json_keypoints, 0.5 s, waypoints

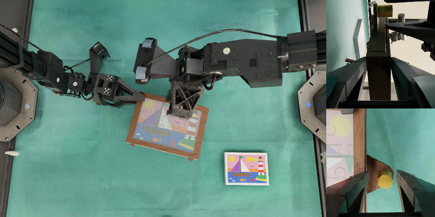R 23 -14 102, 2 29 -96, 98 -18 -3, 30. L 6 67 82, -17 -98 -2, 0 -2 100, 24. Camera -133 8 664, 19 1 -98, 1 -100 0
{"right": {"points": [20.1, -49.0, 216.6, -2.0, -9.4, 102.7, 47.3, -18.5, 101.1]}, "left": {"points": [26.8, 185.6, 84.0, 5.9, 67.0, 104.1, 5.7, 67.8, 59.7]}}

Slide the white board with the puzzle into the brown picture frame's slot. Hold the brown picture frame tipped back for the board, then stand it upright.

{"right": {"points": [25.2, -92.9, 252.3, 1.5, -53.9, 138.3, 52.6, -63.1, 136.4]}, "left": {"points": [21.4, 186.8, 88.6, 0.8, 68.4, 96.7, 1.7, 68.6, 76.7]}}
